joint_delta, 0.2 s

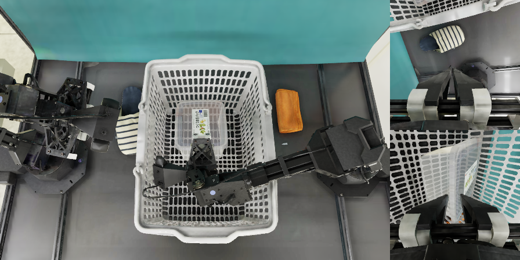R joints 16 30 -17 -42 93 18, 8 -1 157, 70 -2 -71, 71 5 70, 17. L joints -13 -29 8 14 103 5, 0 250 346, 21 -16 -97, -95 21 -24, 0. Camera -239 21 953, 35 0 -94, 1 -100 0

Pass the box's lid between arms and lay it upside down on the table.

R498487505492497510483 L428536480542514395500
